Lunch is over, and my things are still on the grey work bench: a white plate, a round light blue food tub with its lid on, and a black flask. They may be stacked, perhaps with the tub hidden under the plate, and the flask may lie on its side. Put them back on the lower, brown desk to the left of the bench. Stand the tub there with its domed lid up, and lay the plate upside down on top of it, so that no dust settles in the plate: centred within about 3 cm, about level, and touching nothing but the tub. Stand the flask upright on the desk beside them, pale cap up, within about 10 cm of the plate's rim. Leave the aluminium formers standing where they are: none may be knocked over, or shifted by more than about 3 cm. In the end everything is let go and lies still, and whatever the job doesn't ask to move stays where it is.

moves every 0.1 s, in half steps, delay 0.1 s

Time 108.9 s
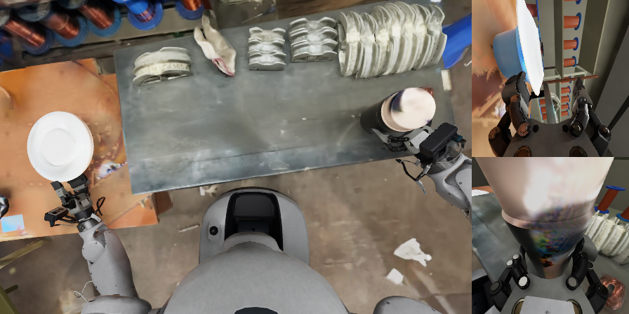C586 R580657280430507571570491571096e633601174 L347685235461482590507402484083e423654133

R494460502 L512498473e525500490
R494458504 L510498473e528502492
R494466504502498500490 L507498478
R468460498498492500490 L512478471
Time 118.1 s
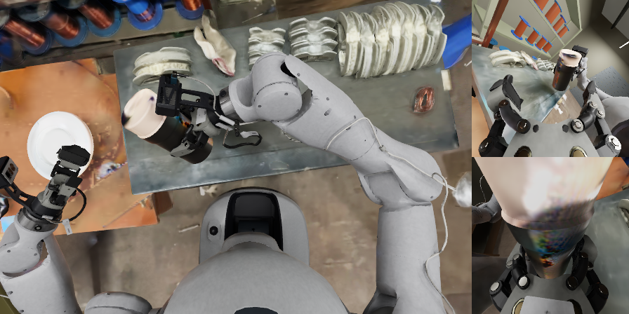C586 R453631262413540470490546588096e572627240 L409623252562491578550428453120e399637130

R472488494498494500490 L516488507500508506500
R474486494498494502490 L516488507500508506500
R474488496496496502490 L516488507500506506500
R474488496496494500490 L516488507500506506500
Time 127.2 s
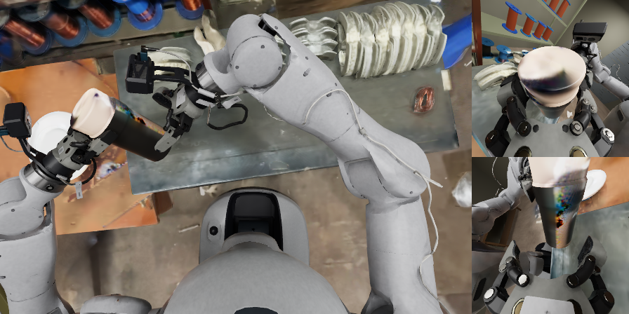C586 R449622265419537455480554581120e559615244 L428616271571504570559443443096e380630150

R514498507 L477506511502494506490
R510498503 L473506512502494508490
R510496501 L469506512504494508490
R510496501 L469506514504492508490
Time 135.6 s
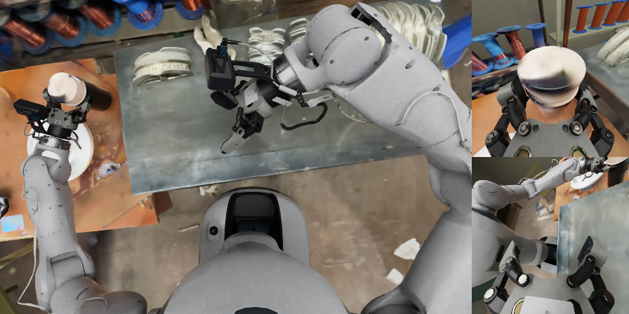C586 R481617264419538455480554582120e590600240 L365671303525509596596507474096e384642174

R504496500 L498506500
R500496500 L498504500
R500496502 L500504500
R500496502
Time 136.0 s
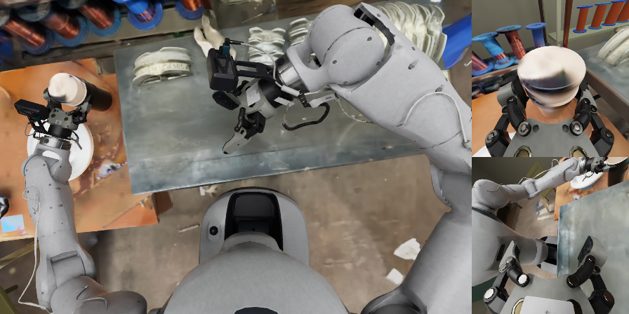C586 R481617263419538455480554582120e590600239 L365671303525509596596507474096e384642174

hold
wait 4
L500504500
L500508500
L498510500
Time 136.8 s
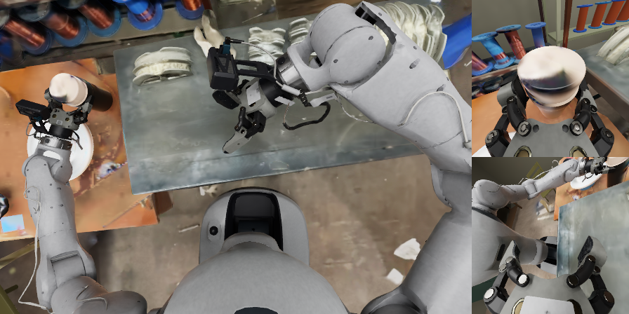C586 R481617264419538455480554582120e590600239 L365672303525509596596508474096e384642175

L498510500
L500510500
L500510500
L500508500
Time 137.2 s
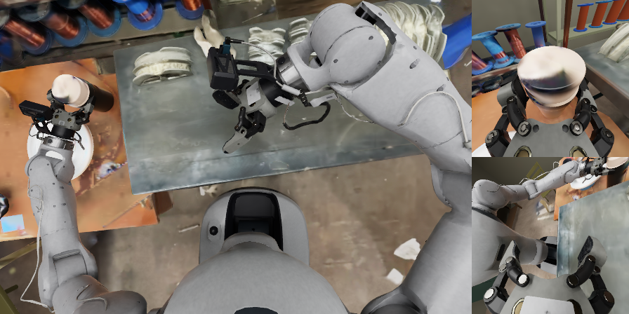C586 R481617264419538455480554582120e590600239 L365674303525510596596508474096e385643175

L500508500
L500508500
L500510500
L500514500
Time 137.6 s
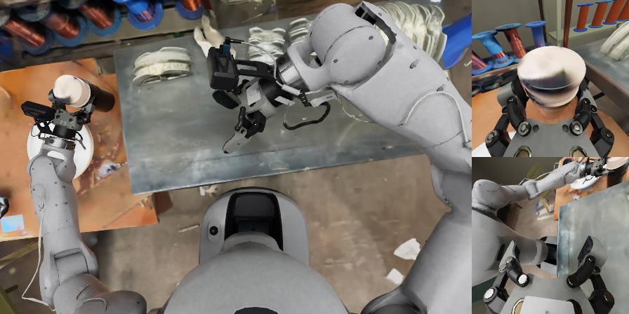C586 R481617264419538455480554582120e590600239 L365675303525509596596508474096e385644176

L500516500
L500520498
L502522496
L502526496
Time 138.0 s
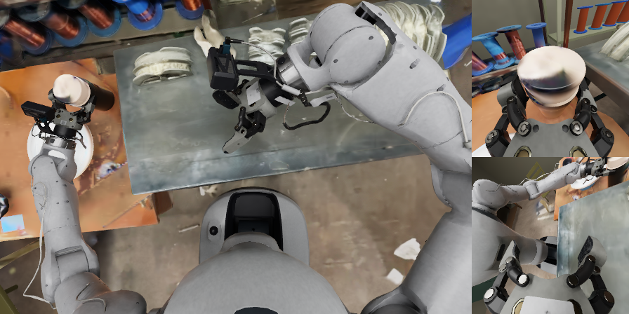C586 R481617264419538455480554582120e590600239 L365675304525507597596508475096e386644177

L500500500500500500490
hold
hold
L498504498
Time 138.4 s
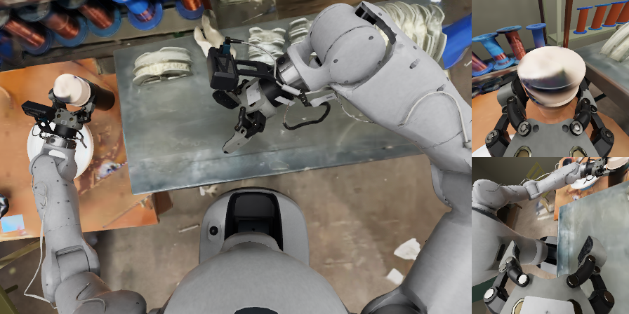C586 R481617264419538455480554582120e590600239 L365675304525507597596508474096e386644177

L498504498
L498504498500500500514
L498504500500500500506
L500504500500500500523
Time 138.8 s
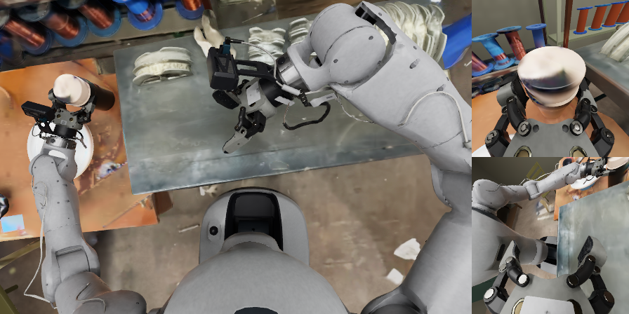C586 R481617264419538455480554582120e590600239 L365675304525506597596508475103e386644177

L502504500500500500517
L502504500500500500511
L502504500
L497502488
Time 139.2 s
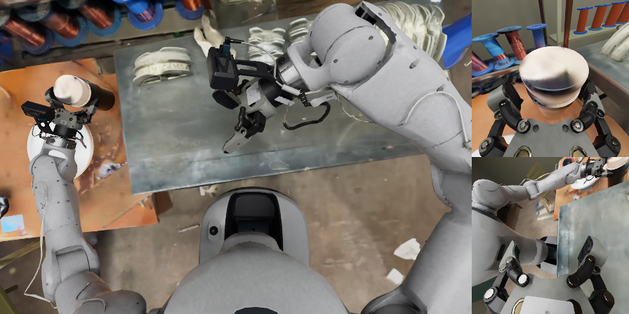C586 R481617264419538455480554582120e590600239 L365675304525506597596508475119e386644177

L495498476
L492494470
L490490473
L490490473
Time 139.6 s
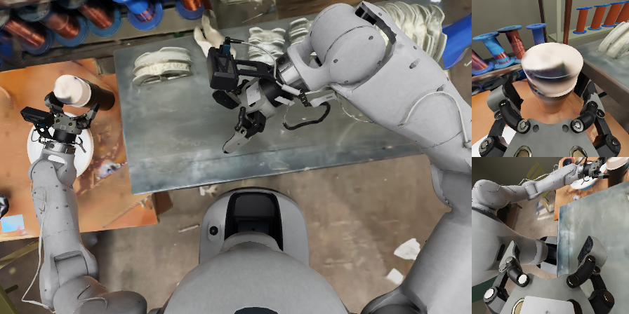C586 R481617264419538455480554582120e590600239 L364675300525506597596508474119e385643173

L492490472
L492492472
L493494478e489482481
L490476465e482470461
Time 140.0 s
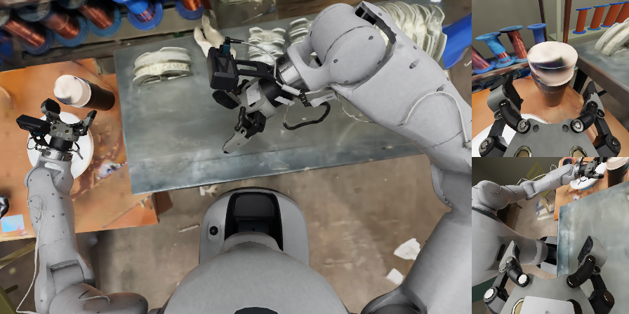C586 R481617264419538455480554582120e590600239 L362674294525506597596508475119e383641168

L489460447
L484436441
L487420445
L491428458
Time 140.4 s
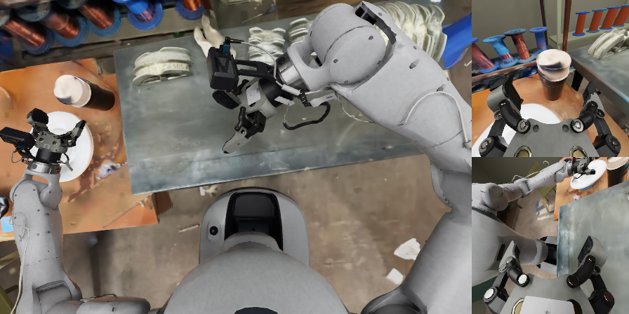C586 R481617264419538455480554582120e590600239 L360664284525506597597507475119e380634158

L494446470
L497466480
L499476488
L500490494
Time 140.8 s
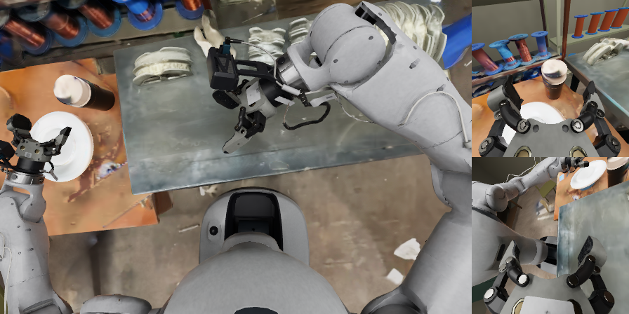C586 R481617264419538455480554582120e590600239 L358653279525506597596508475119e380629151

L500496498
hold
hold
hold
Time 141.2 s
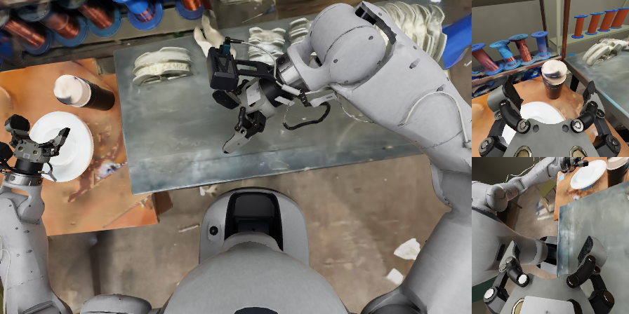C586 R481617264419538455480554582120e590600239 L358653279525506597596508475119e380628150

hold
hold
hold
hold
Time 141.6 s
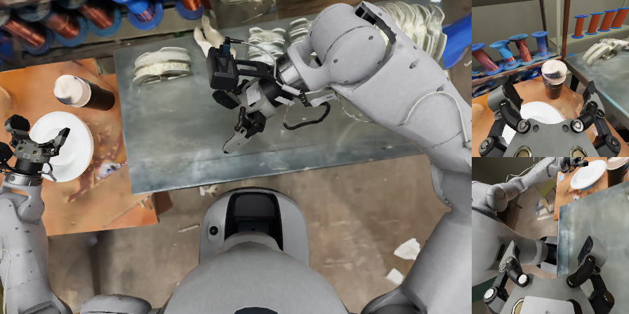C586 R481617264419538455480554582120e590600239 L358653279525506597596508475119e380628150

hold
hold
hold
hold
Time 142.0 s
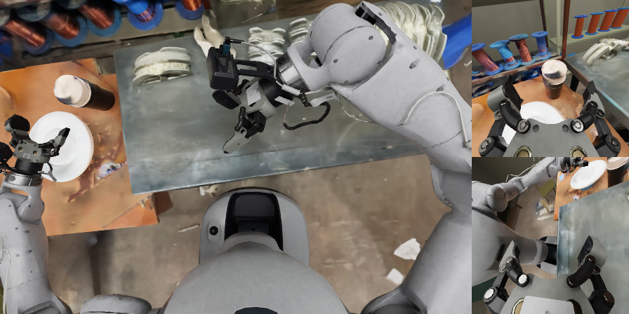C586 R481617264419538455480554582120e590600239 L358653279525506597596508475119e380628150

hold
hold
hold
hold
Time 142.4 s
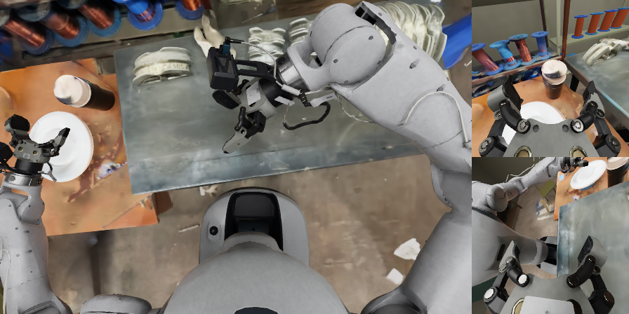C586 R481617264419538455480554582120e590600239 L358653279525506597596508475119e380628150

done
